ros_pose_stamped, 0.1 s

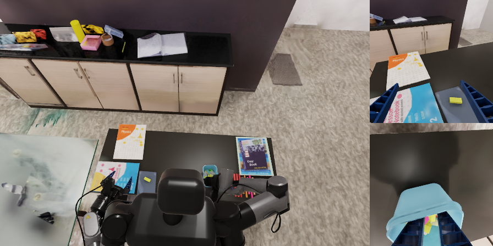R 293 -195 35, 26 20 -94, 2 98 21, 18. L 247 312 206, 93 -27 -26, -28 -96 1, 101. Camera -110 -42 1379, 53 1 -85, 5 -100 1
right_pose: {position: {x: 0.2925, y: -0.1946, z: 0.0354}, orientation: {x: 0.021, y: 0.986, z: 0.104, w: 0.129}}
right_gripper: {position: 0.0179}
left_pose: {position: {x: 0.2471, y: 0.3123, z: 0.2056}, orientation: {x: 0.785, y: -0.106, z: 0.603, w: 0.091}}
left_gripper: {position: 0.1010}

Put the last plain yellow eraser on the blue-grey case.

right_pose: {position: {x: 0.2911, y: -0.1920, z: 0.0609}, orientation: {x: 0.020, y: 0.985, z: 0.107, w: 0.132}}
right_gripper: {position: 0.0034}
